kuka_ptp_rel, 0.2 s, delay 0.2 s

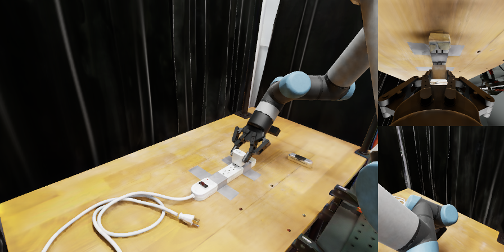R joints -219 -53 108 -113 -57 40, 517 -79 67, -1 71 -70, -100 0 1, 40. Camera 127 520 518, 66 -60 -45, -67 -75 3

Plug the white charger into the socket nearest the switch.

PTP_REL {A1 0.00, A2 0.15, A3 0.00, A4 -0.15, A5 0.00, A6 0.00}
GRIP(25.2)
